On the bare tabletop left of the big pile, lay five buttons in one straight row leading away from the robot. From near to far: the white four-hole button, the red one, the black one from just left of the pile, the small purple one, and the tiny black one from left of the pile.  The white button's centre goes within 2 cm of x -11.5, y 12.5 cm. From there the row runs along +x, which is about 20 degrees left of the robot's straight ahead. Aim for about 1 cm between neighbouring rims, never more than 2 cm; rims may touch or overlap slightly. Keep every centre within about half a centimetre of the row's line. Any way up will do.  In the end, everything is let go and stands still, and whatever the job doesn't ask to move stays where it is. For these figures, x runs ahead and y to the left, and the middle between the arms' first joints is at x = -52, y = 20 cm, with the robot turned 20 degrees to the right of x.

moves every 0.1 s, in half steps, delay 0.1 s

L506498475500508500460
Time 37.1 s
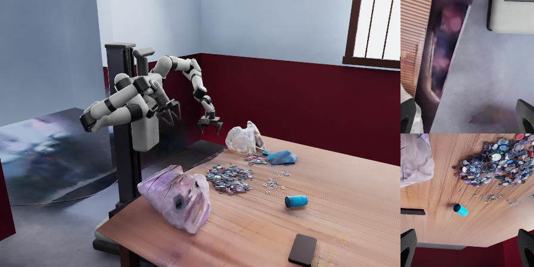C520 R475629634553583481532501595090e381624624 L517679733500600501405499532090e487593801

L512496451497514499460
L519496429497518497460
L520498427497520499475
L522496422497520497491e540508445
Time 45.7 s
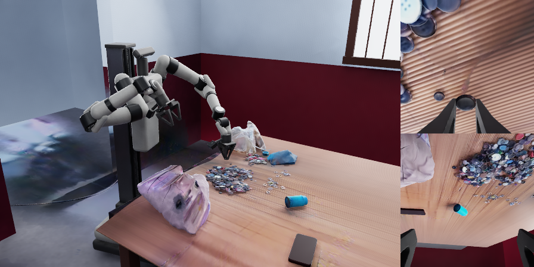C520 R475629634553583481532501595090e381624624 L540700691504600495449506586017e504610769

L529512515501512496500
L529512515501512496500
L523510511501510496500
L518510508501508497500
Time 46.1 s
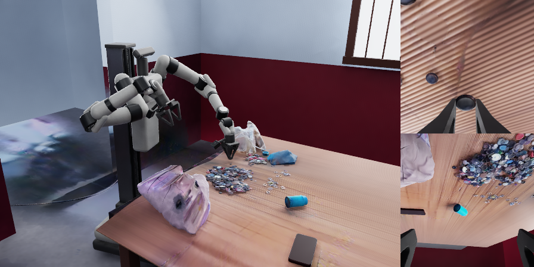C520 R475629634553583481532501595090e381624624 L545701695506600497455506589017e504610769

L515510505499506498500
L512508504
L504510501
L504512499
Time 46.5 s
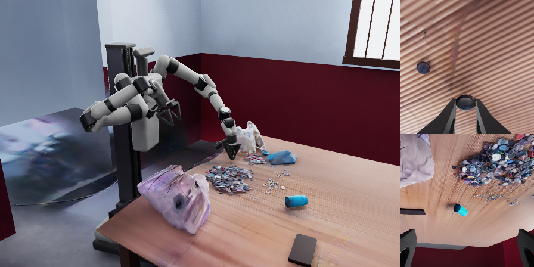C520 R475629634553583481532501595090e381624624 L547702696506600497456506590017e504611769

L503514497
L501514496
L498510494
L501508496
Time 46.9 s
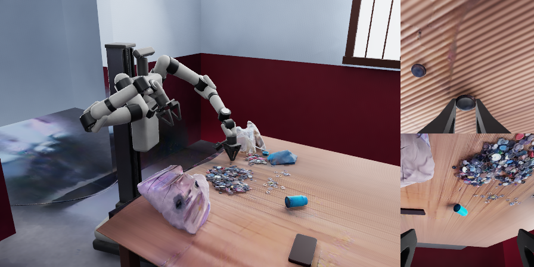C520 R475629634553583481532501595090e381624624 L547704697506600497456505590017e504611769

L501504496
L501504497
L501502497
L501502496
hold
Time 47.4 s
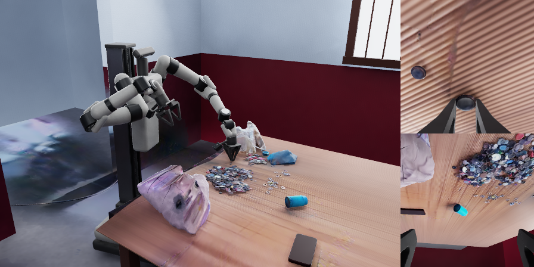C520 R475629634553583481532501595090e381624624 L547705696507600497457506590017e504612768

hold
hold
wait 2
L500500500500502500514
L500502500500502500508
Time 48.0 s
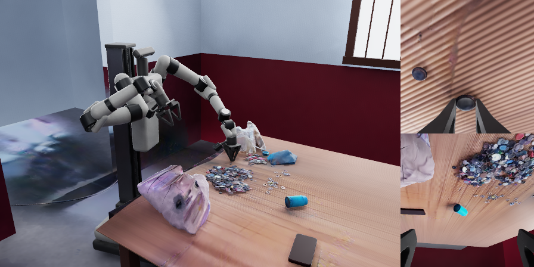C520 R475629634553583481532501595090e381624624 L547705696507600496458506590020e504612768

L500500500500500500505
L500500500
hold
hold
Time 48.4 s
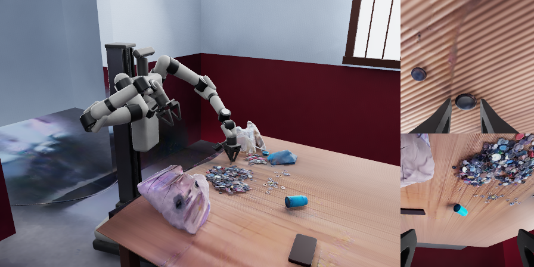C520 R475629634553583481532501595090e381624624 L547705696507600496458506590025e505611768

hold
L500488500
L500478500
L491470488504510499510
L484466478508518499510
L469468460511528500507
L455476446513534502500
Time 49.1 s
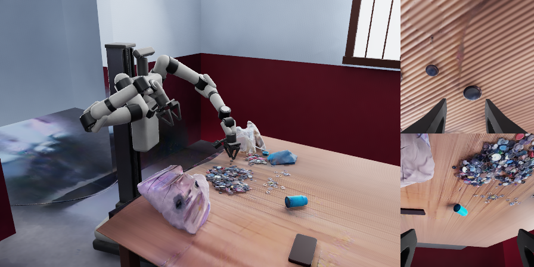C520 R475629634553583481532501595090e381624624 L545699693507600499466503594035e505609766

L465486455509524501500
L468490459511522500500
L463494458515526499500
L472498470511522500500
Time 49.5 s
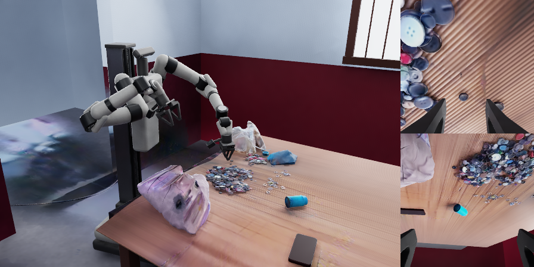C520 R475629634553583481532501595090e381624624 L538697683506600506483496598035e506609759

L466496459509522501500
L471500466510522498500
L473502467510522498500
L479502478506514500500
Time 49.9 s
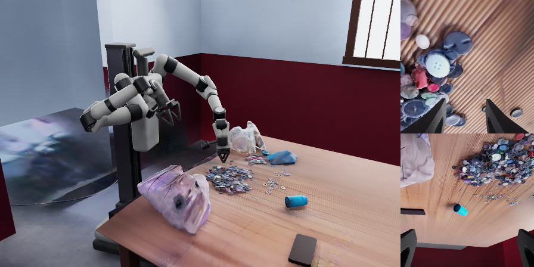C520 R475629634553583481532501595090e381624624 L531697675507599509498491600035e506610752

L486504484506512500500
L488510490508512499500
L488512490508510499500
L485510488506510500500
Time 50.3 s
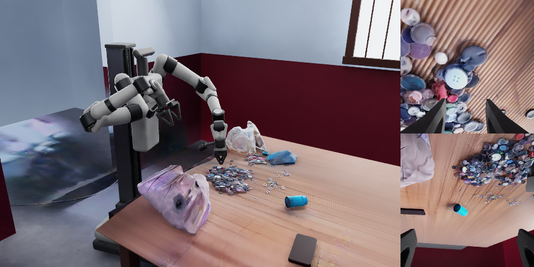C520 R475629634553583481532501595090e381624624 L529697671508599511504488599035e506610748

L486508490504510501500
L492508501504506501500
L496512506
L498514507
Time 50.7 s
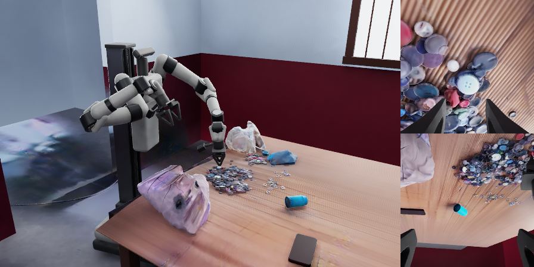C520 R475629634553583481532501595090e381624624 L528697669508599512508488599035e506611745

L498516507
L498516507
L496516506
L496512506
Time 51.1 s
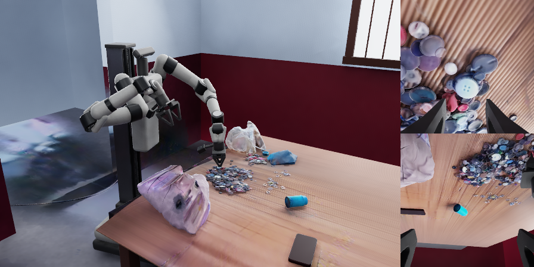C520 R475629634553583481532501595090e381624624 L528699670508599513507487599035e505612745

L498508505
L498506505
L498504505
L498504505
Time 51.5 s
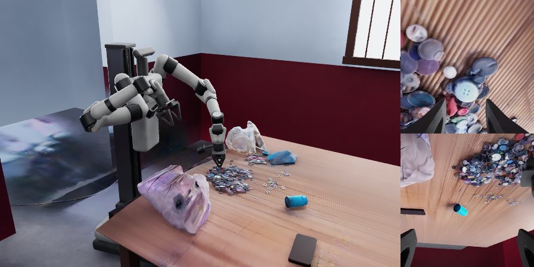C520 R475629634553583481532501595090e381624624 L528700670508599513508486599035e505612744

L499504503
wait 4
L501504502
L501508502
L501510504
L501508502
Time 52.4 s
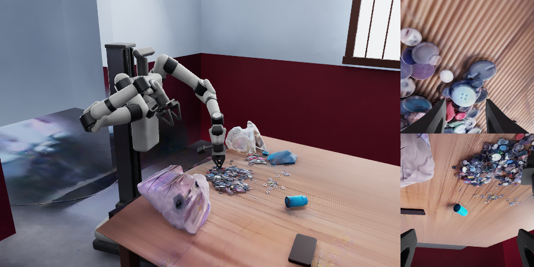C520 R475629634553583481532501595090e381624624 L528702671509599513508486599035e505613744

L500508500
L500510500
L500512500
L498512501
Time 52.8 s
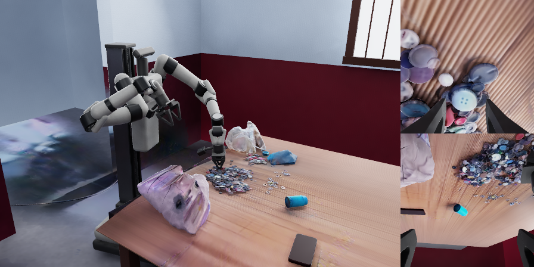C520 R475629634553583481532501595090e381624624 L528703670509599513508486599035e505614744

L500500500
L500500500
hold
hold
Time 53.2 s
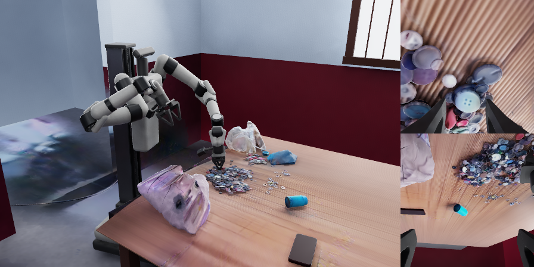C520 R475629634553583481532501595090e381624624 L528703670509599513509486599035e505614743

L500502500
hold
L500502500500500500481
L500500500500500500481
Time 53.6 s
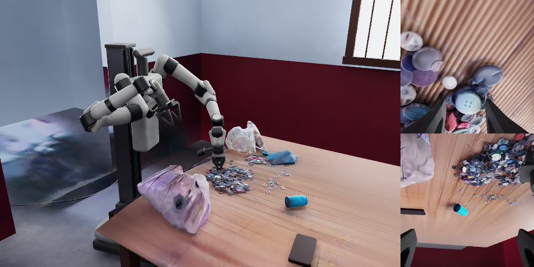C520 R475629634553583481532501595090e381624624 L528704670509599513509486599027e505614743

L502498499499500498490
L502498499499500498495
L502500499499500498495
L502500499500500500495
L503490501500500500505
L500480500
L499470498
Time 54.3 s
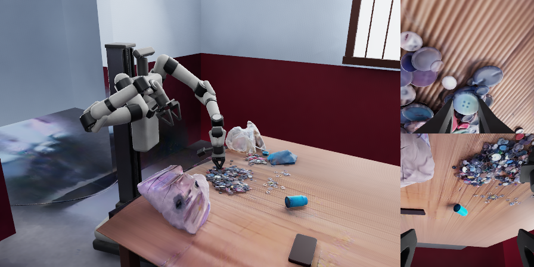C520 R475629634553583481532501595090e381624624 L527703669509599513510486599022e505613743

L502460499
L503472501
L504486499
L502496499
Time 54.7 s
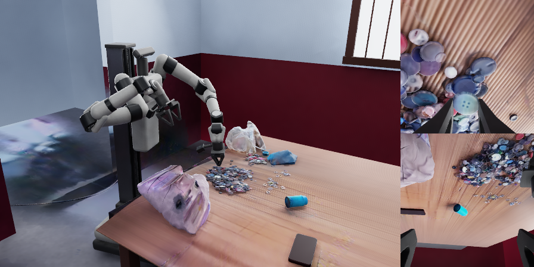C520 R475629634553583481532501595090e381624624 L527698669509599513510486598022e505611744

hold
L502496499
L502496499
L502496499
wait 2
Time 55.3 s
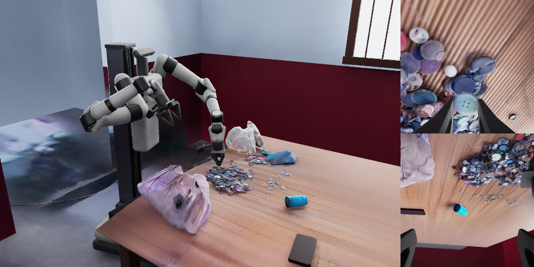C520 R475629634553583481532501595090e381624624 L527698669509599513509486599022e506611746

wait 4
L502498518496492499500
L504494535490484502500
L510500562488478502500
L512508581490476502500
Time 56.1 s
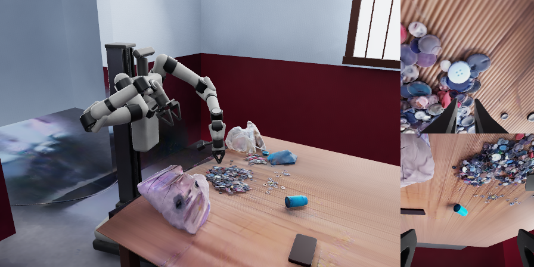C520 R475629634553583481532501595090e381624624 L528696674507600507500493600015e506610752

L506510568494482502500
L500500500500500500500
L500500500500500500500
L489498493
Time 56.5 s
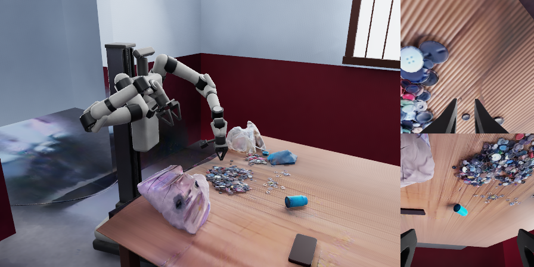C520 R475629634553583481532501595090e381624624 L528697680506600505493495600015e506608760

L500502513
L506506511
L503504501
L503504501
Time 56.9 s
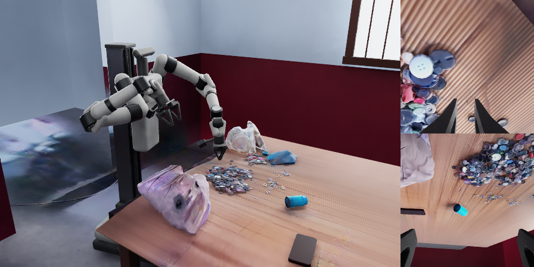C520 R475629634553583481532501595090e381624624 L528696681505600505493495600015e506608760

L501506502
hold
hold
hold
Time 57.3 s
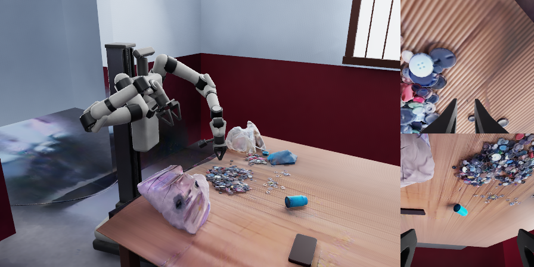C520 R475629634553583481532501595090e381624624 L529697681506600505493495600015e506608760

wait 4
L499500498500490500516
L499500496498478501516
L494500494497468503510
L486500490497466503500
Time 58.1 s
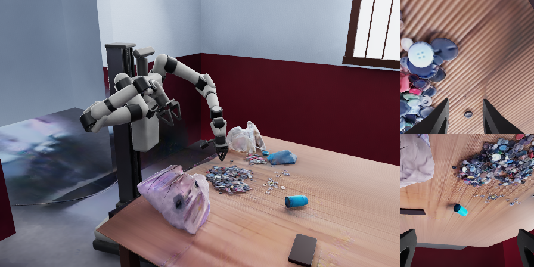C520 R475629634553583481532501595090e381624624 L530696681506600504479497598031e506609760

L488500491497464503500
L488500490497464503500
L487502488498464505500
L488498483496464506500
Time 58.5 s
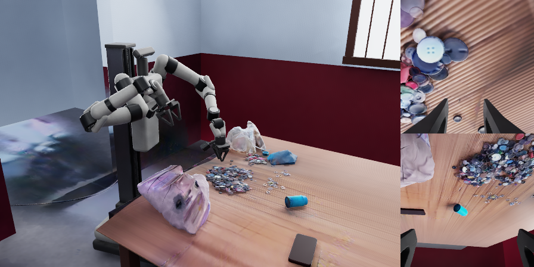C520 R475629634553583481532501595090e381624624 L530698681504600505454497589031e506611759

L486496480495464504500
L487498481495462504500
L484500480495462504500
L485498478495464504500
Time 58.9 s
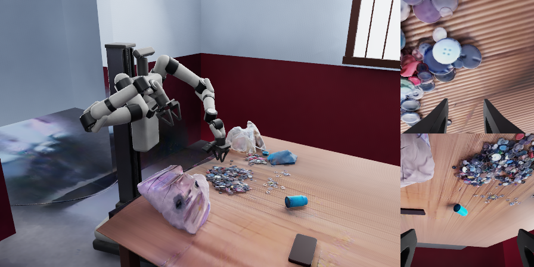C520 R475629634553583481532501595090e381624624 L529698680501600504432498573031e505615757

L485498476495464504500
L487498475495464504500
L487500477495464504500
L485502478493462505500
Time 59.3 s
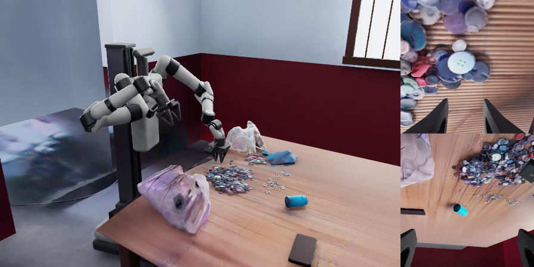C520 R475629634553583481532501595090e381624624 L527698676499600502416498554031e505619753

L489504483495462504500
L490504484495462504500
L489504483495462504500
L489504483495462504500
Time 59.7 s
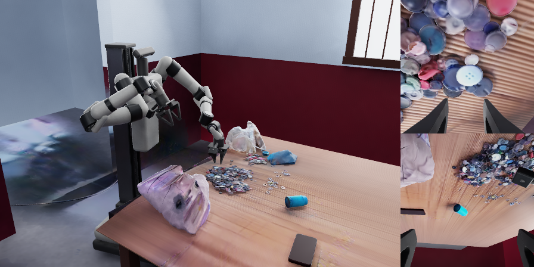C520 R475629634553583481532501595090e381624624 L526699674499600499404499529031e503625750

L489508487497468503500
L491508488497472503500
L495508493497484503500
L496508495497494503500
